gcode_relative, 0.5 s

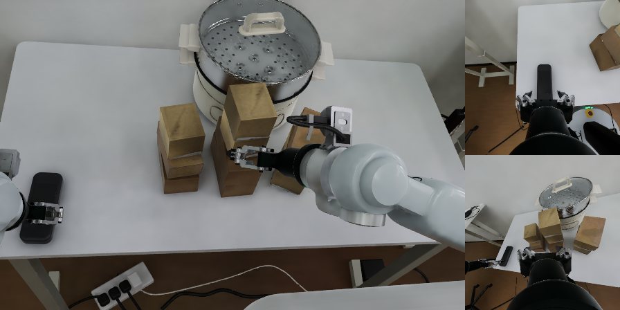R 438 16 232, 58 34 -74, 12 -93 -34, 83. L 408 421 56, 34 -2 -94, -8 -100 0, 83. Camera 8 202 915, 52 -19 -83, -11 -98 16

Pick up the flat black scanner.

T2 G91 G1 X9.3 Y-0.5 Z-23.4
